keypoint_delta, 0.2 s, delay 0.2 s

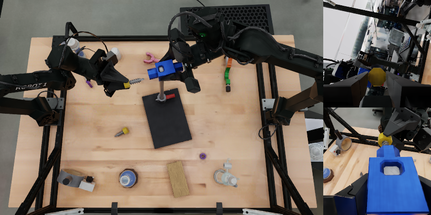R -1 610 240, -84 51 -21, -25 -1 97, 42. L -111 641 214, 90 -17 -40, 6 96 -27, 26. Camera 949, -1 98 21, 100 1 0

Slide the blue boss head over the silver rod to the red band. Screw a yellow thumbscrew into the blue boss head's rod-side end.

R499519500490500541511501460 L500500500498475507501524493
